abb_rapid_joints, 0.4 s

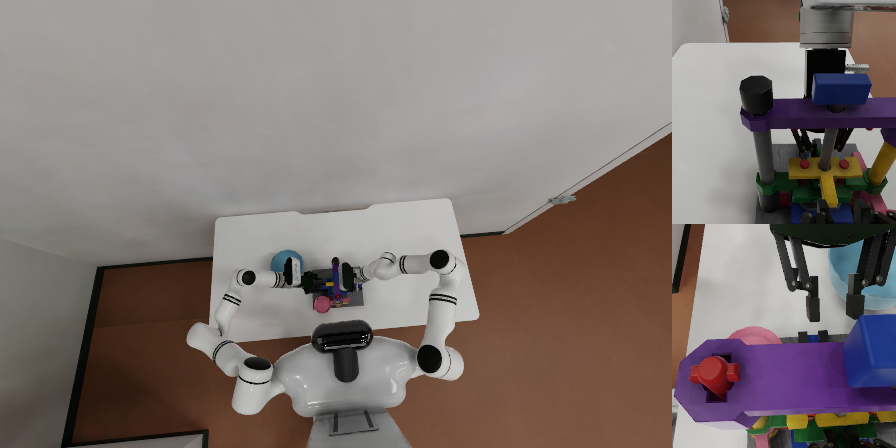R joints 77 78 2 89 109 -22 148, 291 -27 119, 0 43 -90, 100 -1 -1, 10. L joints -25 -87 112 83 -98 -69 73, 293 73 174, -1 -72 -69, -100 1 1, 25. Camera 74 11 1396, 36 -2 -93, -10 -100 -1
T_ROB_R: MoveAbsJ [76.8,78.1,1.7,89.2,109.1,-22.3,147.9], vmax, fine, tool0;
T_ROB_R: g_MoveTo 9.9;
T_ROB_L: MoveAbsJ [-25.5,-87.0,112.1,82.8,-98.3,-68.5,73.2], vmax, fine, tool0;
T_ROB_L: g_MoveTo 25.5;

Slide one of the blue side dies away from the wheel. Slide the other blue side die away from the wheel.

T_ROB_R: MoveAbsJ [75.8,78.1,2.3,89.1,109.3,-22.2,146.8], vmax, fine, tool0;
T_ROB_R: g_MoveTo 23.4;
T_ROB_L: g_MoveTo 26.4;
